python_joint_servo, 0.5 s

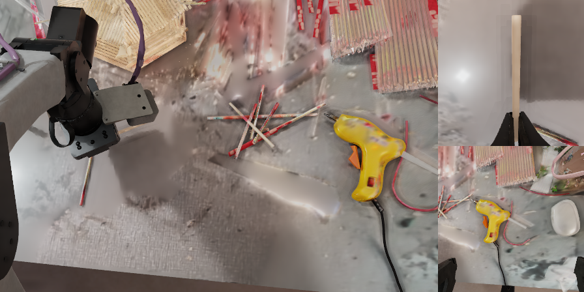R joints -14 75 90 -79 -7 -11, 273 -278 307, 45 1 -89, -2 -100 -3, 90. L joints -4 109 66 -46 3 62, 331 199 35, 2 -6 -100, -91 -41 0, 3. Camera 9 -8 867, 35 3 -94, 2 -100 -3
right.servo_j([-0.244, 1.305, 1.564, -1.383, -0.124, -0.187])
right.gripper.move(0.090)
left.servo_j([-0.066, 1.902, 1.158, -0.803, 0.057, 1.084])
left.gripper.move(0.003)

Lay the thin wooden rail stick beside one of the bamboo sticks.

left.servo_j([-0.056, 1.919, 1.136, -0.758, 0.057, 1.087])
left.gripper.move(0.000)
